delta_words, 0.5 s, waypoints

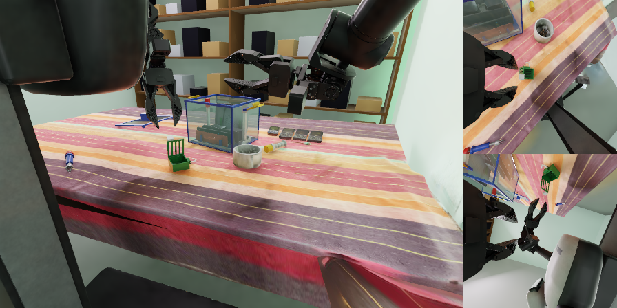R -9 33 650, -93 -9 35, -3 -95 -32, 46. L -198 192 710, 15 94 -32, -90 0 -44, 46. Camera 321, 0 38 93, 100 0 0

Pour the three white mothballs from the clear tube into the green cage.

R right 1 down 6 away 3 ccw 1 tipright 2 close 1 L right 1 up 6 away 2 tipaway 0 open 1
